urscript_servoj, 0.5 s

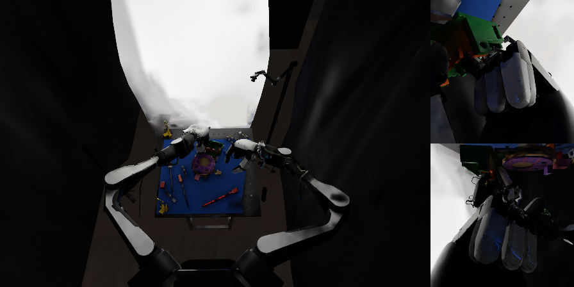R joints -21 -50 67 -74 32 49, 394 -96 168, -53 83 -19, -85 -52 6, 41, tips 46 108 67, 49 41 73, 27 75 4, 40 74 -11, 54 71 -26. L joints 12 -81 79 54 23 -7, 529 25 91, -23 -66 -71, 95 -31 -1, 15, tips 31 -95 69, 28 -57 72, 13 -73 13, 26 -76 -3, 41 -77 -15. Camera -139 -24 1206, 53 0 -85, 0 -100 0
servoj([-0.3626, -0.8713, 1.1743, -1.2886, 0.5570, 0.8520]) # right
rq_move(146) # right
set_thumb([0.046, 0.108, 0.067]) # right
set_index([0.049, 0.041, 0.073]) # right
set_middle([0.027, 0.075, 0.004]) # right
set_ring([0.040, 0.074, -0.011]) # right
set_little([0.054, 0.071, -0.026]) # right
servoj([0.2023, -1.4054, 1.3853, 0.9407, 0.4086, -0.1212]) # left
rq_move(216) # left
set_thumb([0.031, -0.095, 0.069]) # left
set_index([0.028, -0.057, 0.072]) # left
set_middle([0.013, -0.073, 0.013]) # left
set_ring([0.026, -0.076, -0.003]) # left
set_little([0.041, -0.077, -0.015]) # left

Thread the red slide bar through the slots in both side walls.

servoj([-0.4698, -0.7611, 0.9993, -1.0881, 0.4521, 0.5387]) # right
rq_move(166) # right
set_thumb([0.046, 0.105, 0.067]) # right
set_index([0.049, 0.042, 0.073]) # right
servoj([0.1788, -1.3997, 1.3793, 0.9067, 0.4220, -0.0818]) # left
rq_move(201) # left
